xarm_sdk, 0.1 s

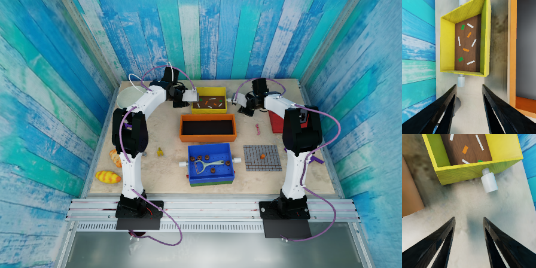R 511 -169 51, 43 37 -82, 89 -34 32, 44. L 513 114 113, 41 -41 -81, -90 -1 -44, 43. Camera -108 22 852, 49 3 -87, 1 -100 -2
right.set_servo_cartesian([510.6, -168.7, 50.9, 158.9, -28.2, 79.6])
right.set_gripper_position(409)
left.set_servo_cartesian([512.7, 113.9, 113.3, -151.3, -22.1, -100.7])
left.set_gripper_position(407)

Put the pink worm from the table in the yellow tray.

right.set_servo_cartesian([503.0, -180.6, 73.1, 159.4, -28.8, 70.4])
right.set_gripper_position(415)
left.set_servo_cartesian([465.8, 108.6, 141.6, -157.4, -20.1, -95.1])
left.set_gripper_position(408)
